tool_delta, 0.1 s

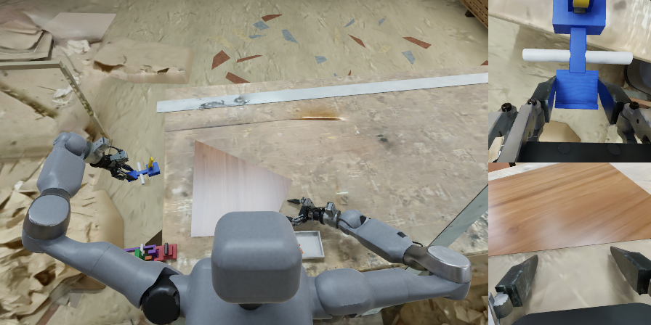R 217 1131 534, -80 45 40, 44 -1 90, 87. L -465 1009 631, 42 89 18, 39 0 -92, 46. Camera 1141, 2 82 57, 100 -2 0

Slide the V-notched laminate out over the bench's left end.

R495499502500500500499 L500500500500500500454
